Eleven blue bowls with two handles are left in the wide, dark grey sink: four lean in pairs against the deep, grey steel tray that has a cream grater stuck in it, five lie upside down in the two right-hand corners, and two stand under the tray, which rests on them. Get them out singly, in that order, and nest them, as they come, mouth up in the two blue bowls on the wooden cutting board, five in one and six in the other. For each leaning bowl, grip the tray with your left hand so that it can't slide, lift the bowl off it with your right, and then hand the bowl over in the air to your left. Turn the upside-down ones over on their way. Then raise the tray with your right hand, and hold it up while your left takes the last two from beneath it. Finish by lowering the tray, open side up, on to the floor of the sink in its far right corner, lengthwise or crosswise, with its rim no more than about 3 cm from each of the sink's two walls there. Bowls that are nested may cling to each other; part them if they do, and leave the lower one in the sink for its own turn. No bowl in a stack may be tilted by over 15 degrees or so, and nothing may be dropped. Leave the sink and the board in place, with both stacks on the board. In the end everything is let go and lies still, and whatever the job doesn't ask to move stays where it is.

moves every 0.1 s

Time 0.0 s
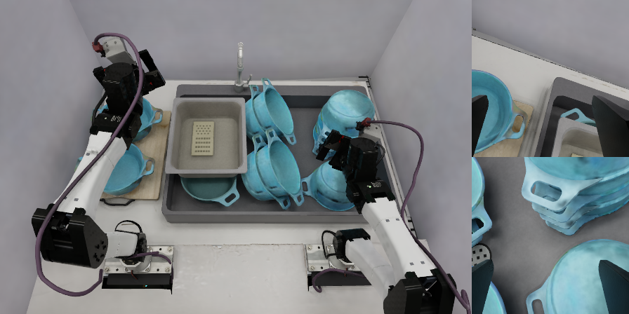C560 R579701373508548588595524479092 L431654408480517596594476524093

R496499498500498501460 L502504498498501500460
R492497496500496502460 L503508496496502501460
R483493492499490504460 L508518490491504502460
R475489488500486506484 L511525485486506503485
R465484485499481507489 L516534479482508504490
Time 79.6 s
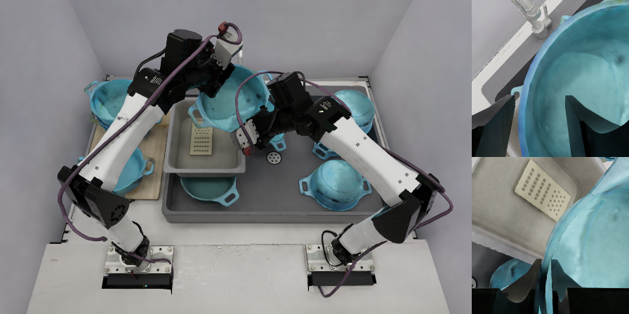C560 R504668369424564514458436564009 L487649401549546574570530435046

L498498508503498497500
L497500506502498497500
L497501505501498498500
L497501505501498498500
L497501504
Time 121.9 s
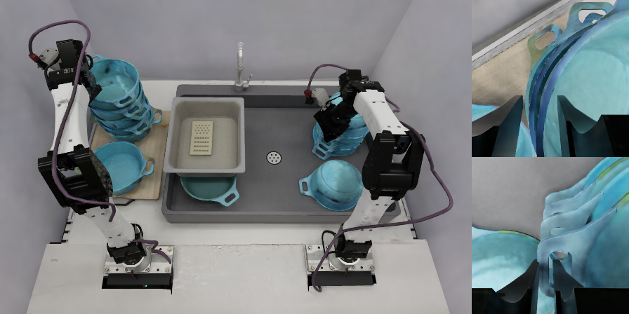C560 R578713393473595519566504575012 L384680404446570547552484584033

R499483503 L499493502
R499473505 L498491501
R499458508 L497482498
R499445508 L497475495
R500441508504500500490 L497470493
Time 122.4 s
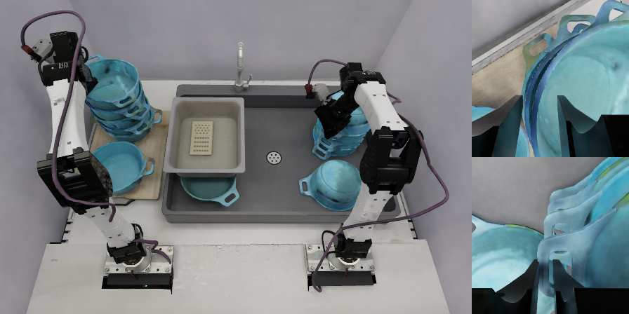C560 R578709393472595513566509574012 L384672405445567550552481583033

R501443507506500499490 L496473492496500499500
R503457504505500497490 L496490493493500499500
R504470502505500497490 L496507494491500498500
R505477503505500496490 L496519494489500497500
R506479506506500496490 L495522496490501498500
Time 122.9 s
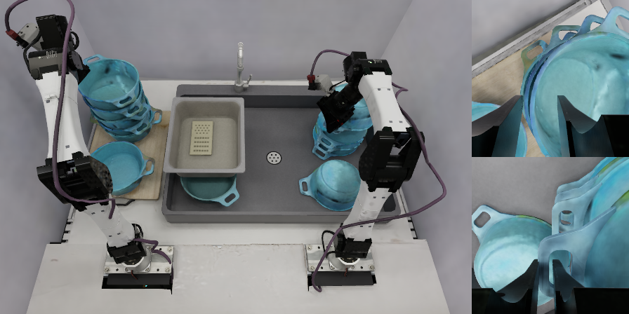C560 R577700393470595511566512574012 L384659403444565552552479583033

R505478509508500496490 L495519499492501498500
R506478510509500496490 L495517500494501499500
R506478510509500496490 L496517501494501499500
R506480510509500496490 L496516502495501499500
R506483507508500497490 L496516502495501498500
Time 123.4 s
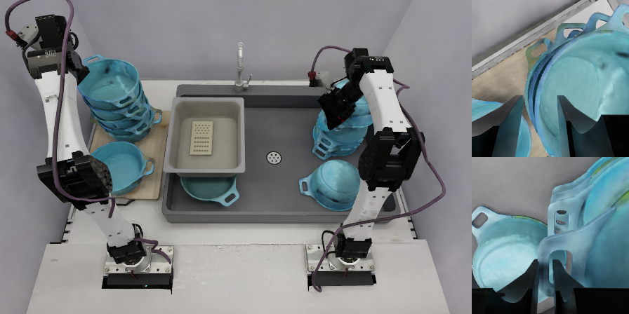C560 R577697394471595514566509574012 L383660402444566550553481583033

R505488504505500497490 L497515502495500498500
R504491502504500498490 L499514502496501498500
R502491502504500499490 L501508502
R501493501503500499490 L502500501
R500496501 L501498500
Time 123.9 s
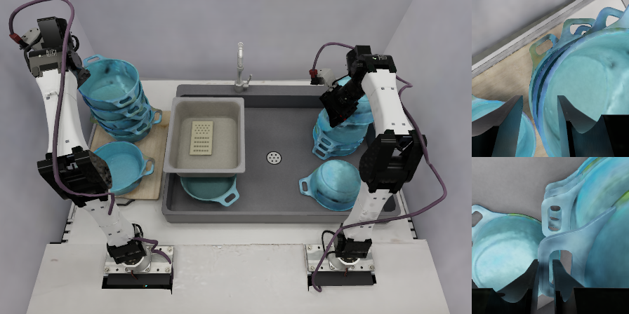C560 R578694395473595518567505575012 L382664403446569548553484583033

L501498500
R500503502 L500498499
R500503502 L500498499
R499503502 L500498499
R499503502 L500498499
R499503502 L500498499
R500503501 L500498499
R500503501 L500498499
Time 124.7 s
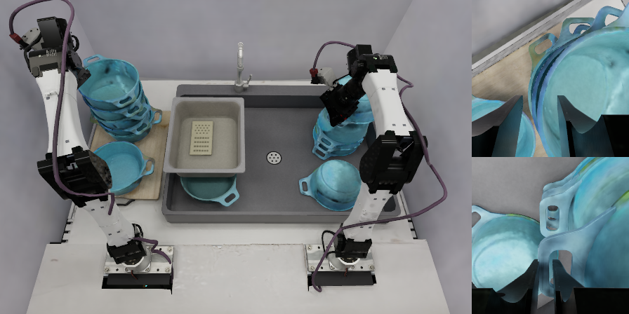C560 R578694395473595519567504575012 L382664403446569548553484583033

R500503500 L500498499
R500503500 L500498499
R500503500
R500503500
R499503500
R499503500
R499503500
R500503500
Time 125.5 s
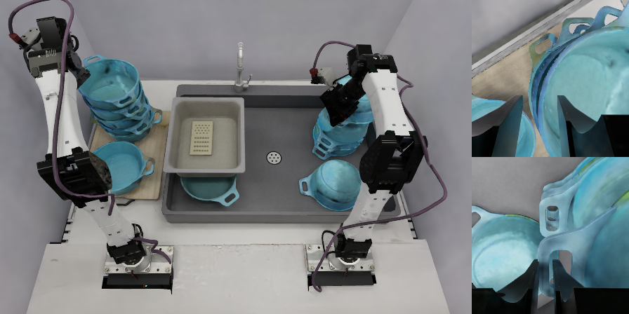C560 R578694395473595519567504575012 L382663403446569548553484583033

R500502500
R500502500
hold
hold
hold
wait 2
